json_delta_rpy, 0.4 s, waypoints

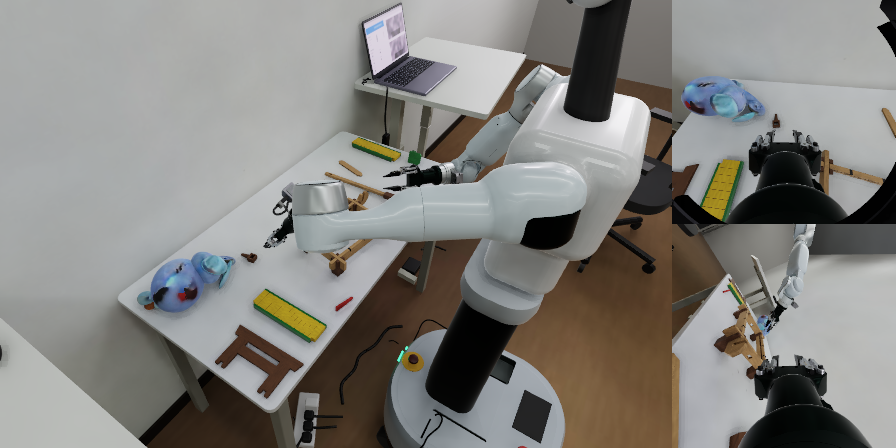R 468 -214 148, 65 76 5, 28 -29 92, 40. L 653 168 90, 62 6 -78, 8 -100 -1, 42. Camera -2 800 962, 41 -62 -67, -84 -55 0

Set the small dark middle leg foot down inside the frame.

{"right": {"position": {"x": -0.4, "y": -11.0, "z": -9.5}, "rotation": {"roll": 3.3, "pitch": 10.1, "yaw": -8.0}}, "left": {"position": {"x": 35.9, "y": 26.2, "z": -41.8}, "rotation": {"roll": -0.3, "pitch": -6.0, "yaw": 4.2}, "grip": 0.52}}
